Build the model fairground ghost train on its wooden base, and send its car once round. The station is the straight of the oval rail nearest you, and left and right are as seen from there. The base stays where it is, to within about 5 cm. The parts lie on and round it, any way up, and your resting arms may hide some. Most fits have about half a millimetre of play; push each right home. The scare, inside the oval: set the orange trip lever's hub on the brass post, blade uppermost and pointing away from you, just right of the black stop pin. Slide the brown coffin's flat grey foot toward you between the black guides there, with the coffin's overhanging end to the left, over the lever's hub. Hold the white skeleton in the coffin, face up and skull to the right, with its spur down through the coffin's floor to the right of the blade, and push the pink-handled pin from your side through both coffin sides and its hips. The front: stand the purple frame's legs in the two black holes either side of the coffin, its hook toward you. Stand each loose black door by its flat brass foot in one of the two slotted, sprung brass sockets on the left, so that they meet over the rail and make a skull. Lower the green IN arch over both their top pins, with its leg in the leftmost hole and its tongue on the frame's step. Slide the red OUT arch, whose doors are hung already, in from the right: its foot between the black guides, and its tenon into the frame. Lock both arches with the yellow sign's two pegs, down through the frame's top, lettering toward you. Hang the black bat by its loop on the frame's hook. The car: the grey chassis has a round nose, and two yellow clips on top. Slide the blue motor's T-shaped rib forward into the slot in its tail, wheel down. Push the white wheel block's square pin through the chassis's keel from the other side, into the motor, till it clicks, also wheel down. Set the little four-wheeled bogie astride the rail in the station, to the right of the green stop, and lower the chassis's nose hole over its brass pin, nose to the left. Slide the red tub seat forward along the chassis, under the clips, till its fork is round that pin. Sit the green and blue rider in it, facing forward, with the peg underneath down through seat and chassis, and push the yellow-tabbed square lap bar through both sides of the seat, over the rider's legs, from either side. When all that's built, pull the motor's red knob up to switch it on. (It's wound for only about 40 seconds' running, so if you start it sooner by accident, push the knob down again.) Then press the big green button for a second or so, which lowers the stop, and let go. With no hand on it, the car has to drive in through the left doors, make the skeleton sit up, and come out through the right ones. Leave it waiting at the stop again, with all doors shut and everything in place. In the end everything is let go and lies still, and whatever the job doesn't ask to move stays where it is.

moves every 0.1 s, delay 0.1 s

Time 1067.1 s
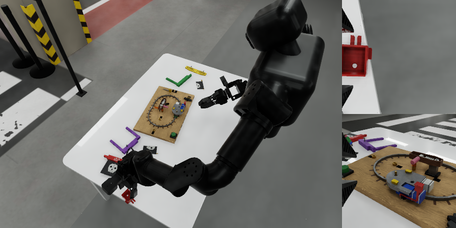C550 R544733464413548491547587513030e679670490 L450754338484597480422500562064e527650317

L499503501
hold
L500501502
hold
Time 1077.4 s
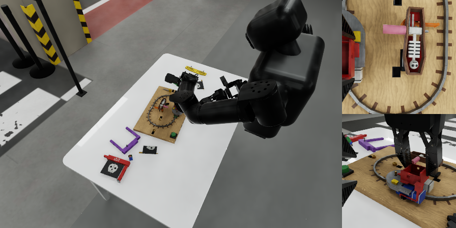C550 R544733464413548491547587513030e679670490 L511751484476597509533499594048e525662396

hold
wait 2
L500501501500501501490
L501504500
L502505500
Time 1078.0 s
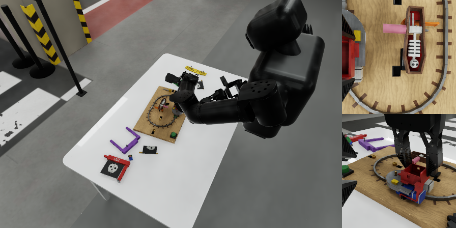C550 R544733464413548491547587513030e679670490 L512751484475596510534499594048e526662396

L502506499
L502504500
L501502500
hold
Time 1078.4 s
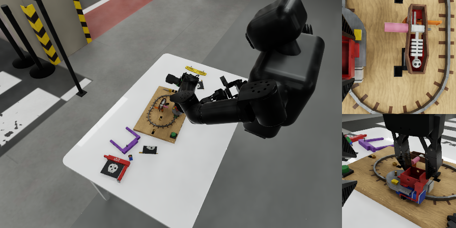C550 R544733464413548491547587513030e679670490 L512752484475596510534499594048e526662396

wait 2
L500501498
L499501496
L498500494
L497500493
L498500495
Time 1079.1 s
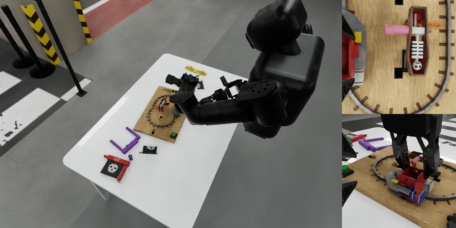C550 R544733464413548491547587513030e679670490 L512753482475596510535499594048e526663395

L499500498
hold
hold
L499500497
L498500494
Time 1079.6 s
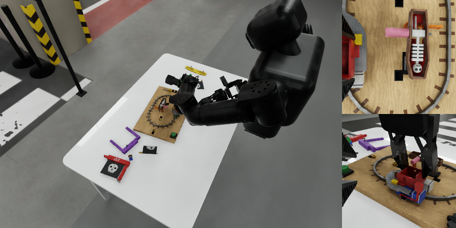C550 R544733464413548491547587513030e679670490 L512753481475596510535499594048e525663394

L497500493499499501490
L497500494
L498500497
L498500498
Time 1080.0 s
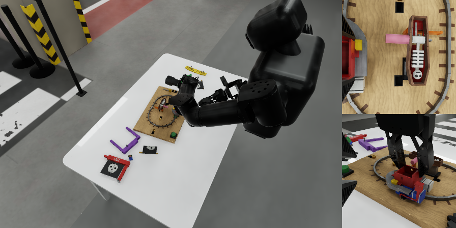C550 R544733464413548491547587513030e679670490 L511753480474596509534500594048e524663393

hold
hold
hold
L499500499500500500514
L499500499500500500510
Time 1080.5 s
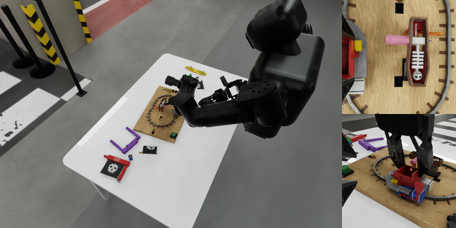C550 R544733464413548491547587513030e679670490 L511753479474596509534500594048e524663392

L499500499500500500508
L501500501
hold
hold
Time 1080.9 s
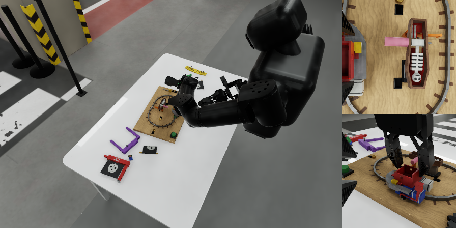C550 R544733464413548491547587513030e679670490 L510753479474596509534500594056e524663392

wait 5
L502494499
L503488499
L504480499
L505474498
L496477488502502500480
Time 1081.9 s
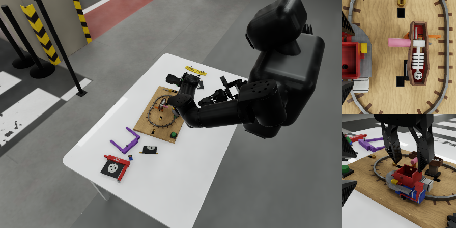C550 R544733464413548491547587513030e679670490 L513746478474596508534501594056e522662388

L485482478503505501480
L481487473502505502484
L483488475502506502493
L482491474503507502500e484486466
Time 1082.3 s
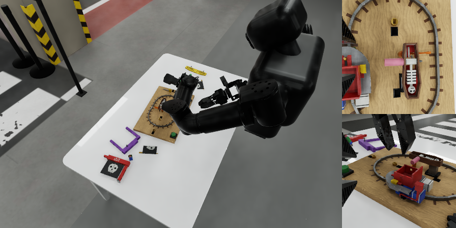C550 R544733464413548491547587513030e679670490 L507741469473595514542499591037e516658377

L478492471503506503500
L479494470502507503500
L480495470503508503500
L480495470503508503500
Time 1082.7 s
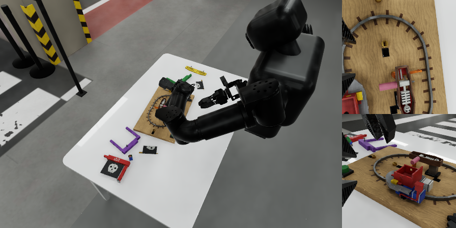C550 R544733464413548491547587513030e679670490 L498738457471593521551496586037e511653362

L481496469502509502500
L480496470503509503500
L479496470503508503500
L481499469503508503500
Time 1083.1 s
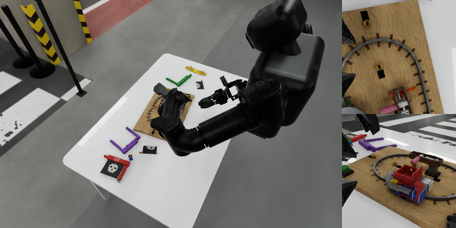C550 R544733464413548491547587513030e679670490 L492737447471591528561495579037e510648349

L479499469503509503500e506492465
L480500468502509502500e508493467
L479499470503508503500
L479499470504508503500
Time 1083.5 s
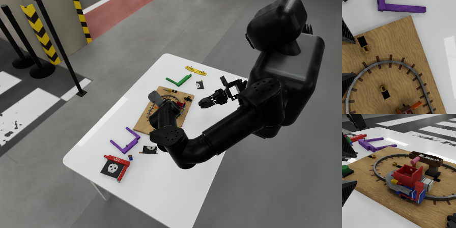C550 R544733464413548491547587513030e679670490 L484736435471589536571495570037e513644336

L481501469503508503500
L480502468503508503500
L480503469503509503500
L479504468502508503500
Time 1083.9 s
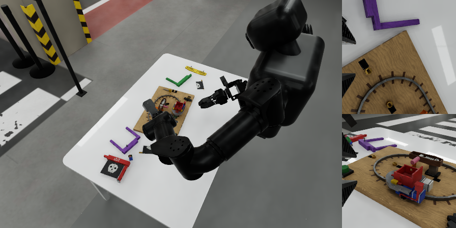C550 R544733464413548491547587513030e679670490 L475737421473585546581495558037e517639325

L479504469503508503500
L478505469503508503500
L479506468502507502500
L480507468503507502500
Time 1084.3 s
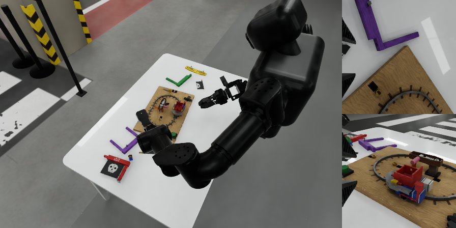C550 R544733464413548491547587513030e679670490 L467738410477582553588495546037e520637319

L479508467503507503500
L480510466502506503500
L480510468502506502500
L479510467502506502500
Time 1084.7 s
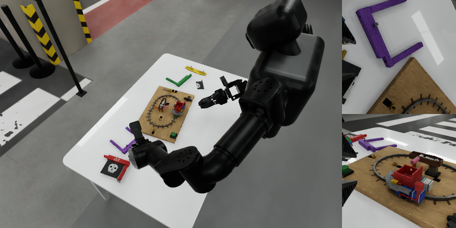C550 R544733464413548491547587513030e679670490 L460741398480578559593497536037e522638316

L480510469502506502500e503512501
L488508481501503501500e503510501
L489505486501502501500
L489504488502503502500
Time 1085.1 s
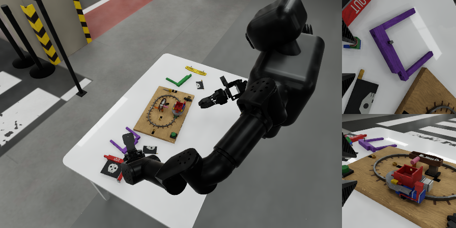C550 R544733464413548491547587513030e679670490 L455744390482577561595498530037e523641317

L488505484501502502500
L491506487500502501500
L493504490
L496503494500501500500
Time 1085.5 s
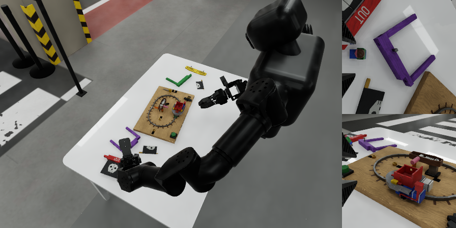C550 R544733464413548491547587513030e679670490 L451745385483576563596499527037e522643319

L498504498
L498506501
L498507502501501500500
L498507501
